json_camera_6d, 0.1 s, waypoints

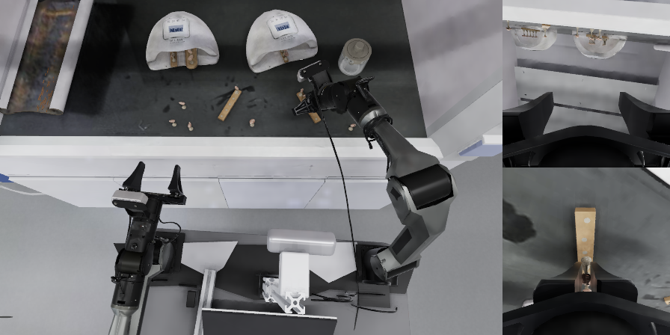R 168 -188 916, -21 -11 97, -89 44 -14, 9. L -225 4 787, 14 -92 36, -99 -9 15, 86. Camera 852, 0 -31 -95
{"right": {"position": [0.168, -0.188, 0.916], "rotation": [0.413, 0.890, 0.194, -0.886, 0.442, -0.142], "gripper": 0.009}, "left": {"position": [-0.225, 0.004, 0.787], "rotation": [0.101, 0.372, 0.923, -0.985, -0.092, 0.145], "gripper": 0.086}}

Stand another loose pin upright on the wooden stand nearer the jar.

{"right": {"position": [0.168, -0.185, 0.923], "rotation": [0.411, 0.891, 0.195, -0.886, 0.440, -0.143], "gripper": 0.003}, "left": {"position": [-0.225, 0.004, 0.787], "rotation": [0.101, 0.371, 0.923, -0.985, -0.093, 0.146], "gripper": 0.086}}
